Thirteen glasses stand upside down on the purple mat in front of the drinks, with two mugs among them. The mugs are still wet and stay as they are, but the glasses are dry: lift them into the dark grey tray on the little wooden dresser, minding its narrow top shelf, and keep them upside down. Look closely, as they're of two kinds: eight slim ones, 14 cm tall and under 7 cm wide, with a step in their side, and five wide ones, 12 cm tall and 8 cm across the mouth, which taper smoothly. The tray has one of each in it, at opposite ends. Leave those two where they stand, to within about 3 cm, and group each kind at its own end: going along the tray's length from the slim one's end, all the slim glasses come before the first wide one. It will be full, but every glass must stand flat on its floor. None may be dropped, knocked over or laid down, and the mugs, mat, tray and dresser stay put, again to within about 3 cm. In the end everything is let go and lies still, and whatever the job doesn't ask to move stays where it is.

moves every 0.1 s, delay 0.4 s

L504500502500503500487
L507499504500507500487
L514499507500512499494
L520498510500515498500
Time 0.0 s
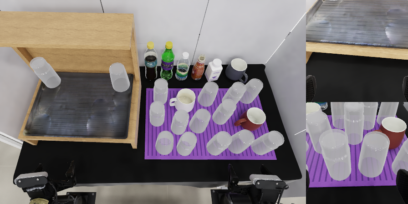C562 R578670279503549587600501496101 L419670281490553585599503510101

L525498512500518498500
L530498513501520497500
L532500512501521498500
L531501511500521498500
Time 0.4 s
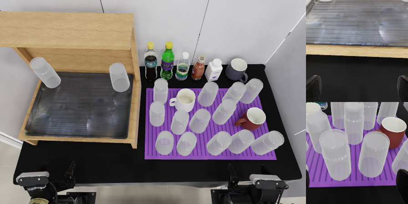C562 R578670279503549587600501496101 L421670281497553585600503502089

L532501510499521499500
L533501510499521499500
L534501510499520500500
L537502510498520500500
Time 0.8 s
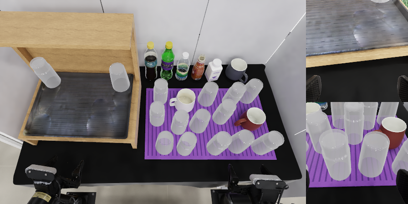C562 R578670279503549587600501496101 L430670285516553583598501480089

L540502511498519501500
L543503511497520501500
L545503512497518502500
L545502511497517502500
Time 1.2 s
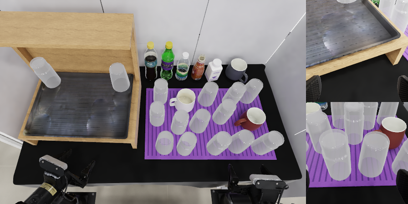C562 R578670279503549587600501496101 L440671288535555576591501458089

L545499512497514502500
L545498513497512502500
L545498513497511502500
L545499513498510502500
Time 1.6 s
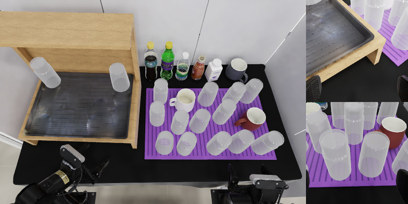C562 R578670279503549587600501496101 L453673291549560563579501438089

L545499513498510502500
L546500512498509502500
L546500512498508502500
L546501511498508502500
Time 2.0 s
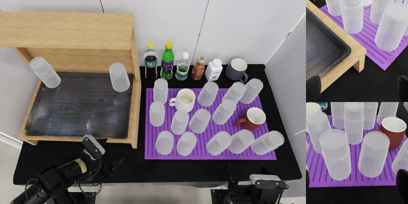C562 R578670279503549587600501496101 L467675295554566552569501428089

L546501512499507502500
L545502512499506502500
L543501511500505500500
L538501510500504499500
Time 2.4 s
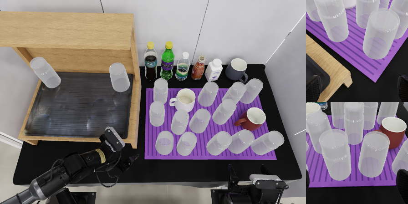C562 R578670279503549587600501496101 L481677298555571543561501421089

L532500508500504498500
L522499505501503498500
L519498504501502498500
L519498503
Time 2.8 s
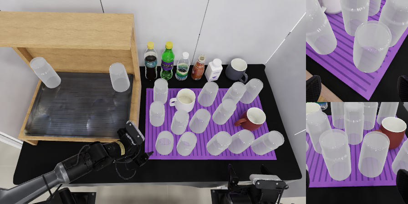C562 R578670279503549587600501496101 L494679302555575538556501417089

L519498504501502498500
L517498503
L515498503
L514498503
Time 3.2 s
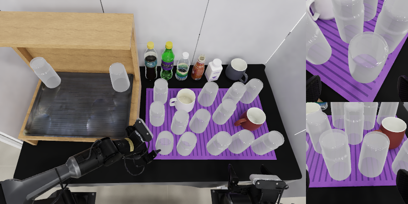C562 R578670279503549587600501496101 L500680304556575536554500416089

L514498503
L514498503501502498500
L512497502
L509497501
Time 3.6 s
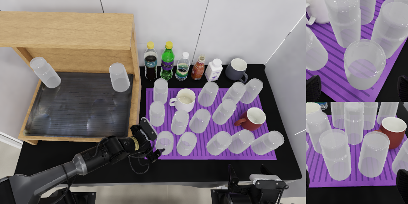C562 R578670279503549587600501496101 L504680305556575535553500415089

L507497501
L506497501
L506497501
L506497501
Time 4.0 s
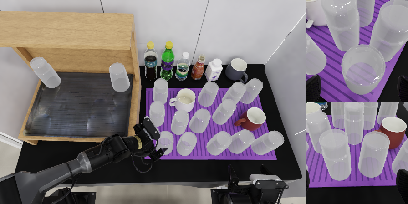C562 R578670279503549587600501496101 L506681306556575535552501415089

L505497500
L503498500
L502499499
hold
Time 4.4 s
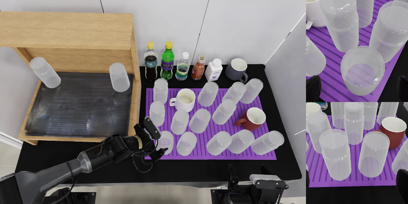C562 R578670279503549587600501496101 L506681306557575535552501414089

hold
hold
hold
L505508502
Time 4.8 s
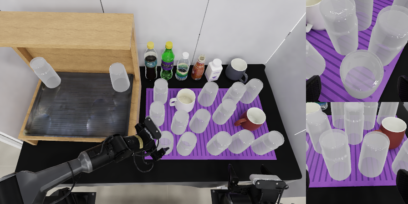C562 R578670279503549587600501496101 L507680306558574535552500414089

L510514504
L510514504
L508514504
L506512503
L505511503
L503510502
L502510502
